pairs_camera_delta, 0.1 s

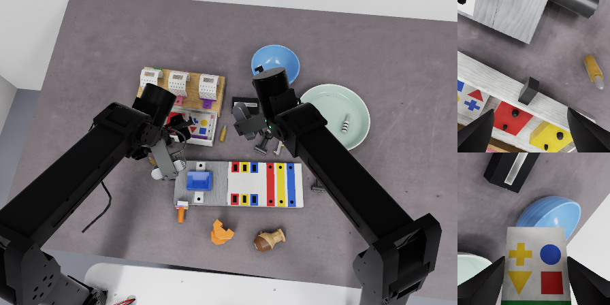R 112 -147 727, 6 -45 89, -48 -80 -37, 55. L -157 -33 737, 4 5 100, -92 38 1, 64. Camera 763, 0 -31 -95

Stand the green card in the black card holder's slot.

R: position x=-17 y=-3 z=+2 rotation rx=-0.6 ry=+4.7 rz=-9.9 grip=-41 | L: position x=+0 y=+0 z=+0 rotation rx=+0.0 ry=+0.0 rz=+0.1 grip=-1
